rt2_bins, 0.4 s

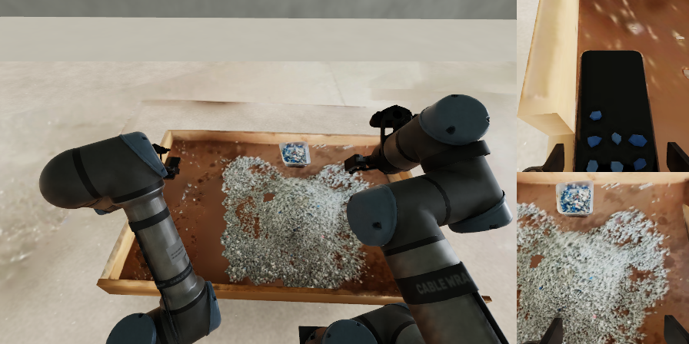R 366 -319 428, 48 -2 -88, 0 -100 2, 88. L 707 413 16, 57 -2 -82, -3 -100 0, 88. Camera -78 -34 901, 67 0 -74, 2 -100 1

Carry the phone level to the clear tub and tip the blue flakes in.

0 128 128 128 128 128 128 0 128 128 128 128 128 128 0
